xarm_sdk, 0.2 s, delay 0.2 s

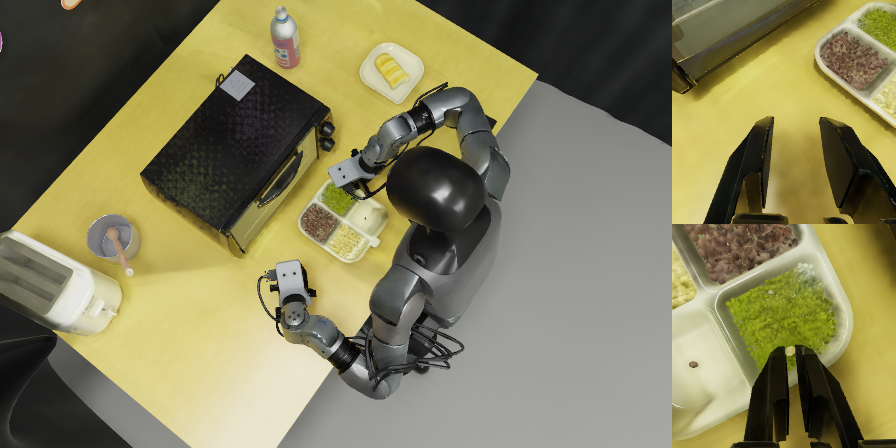R 243 -47 31, 20 42 -88, 90 -43 -1, 6. L 219 184 70, 59 -57 -58, -69 -72 1, 30. Camera -13 325 1232, 18 -23 -96, -79 -62 0
right.set_servo_cartesian([243.2, -47.2, 30.9, -179.6, -27.8, 64.3])
right.set_gripper_position(60)
left.set_servo_cartesian([218.7, 183.9, 69.6, 179.2, -54.5, -43.0])
left.set_gripper_position(312)

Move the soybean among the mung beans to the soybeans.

right.set_servo_cartesian([240.7, -39.2, 45.8, -179.7, -28.7, 64.2])
right.set_gripper_position(0)
left.set_servo_cartesian([218.8, 184.0, 69.7, 179.4, -54.5, -43.2])
left.set_gripper_position(316)
